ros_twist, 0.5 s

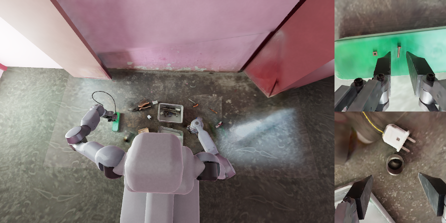R 282 -250 70, 0 0 -100, -50 -87 0, 59. L 371 509 55, -1 -13 -99, -100 6 1, 19. Camera 40 -36 1433, 30 2 -95, 4 -100 -1

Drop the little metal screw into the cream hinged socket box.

right_twist: {linear: {x: 0.000, y: 0.000, z: 0.000}, angular: {x: 0.00, y: 0.00, z: 0.00}}
right_gripper: {position: 0.058}
left_twist: {linear: {x: -0.001, y: 0.000, z: -0.011}, angular: {x: 0.00, y: 0.00, z: 0.00}}
left_gripper: {position: 0.019}
